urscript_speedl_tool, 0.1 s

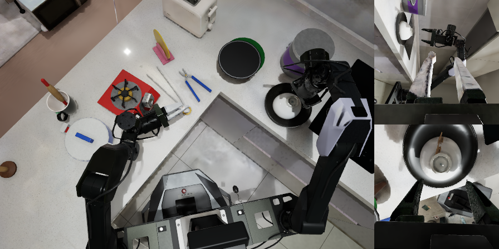R 417 785 287, 17 98 8, 42 0 -91, 65. L -23 730 231, 91 -4 42, -12 -98 15, 34. Camera 933, 0 97 23, 100 0 0

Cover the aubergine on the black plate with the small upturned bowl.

speedl(in_tool([-0.001, 0.001, 0.004, 0.00, 0.00, 0.00]), a=5) # right
rq_move(88) # right
speedl(in_tool([0.000, 0.000, 0.000, 0.00, 0.00, 0.00]), a=5) # left
rq_move(170) # left
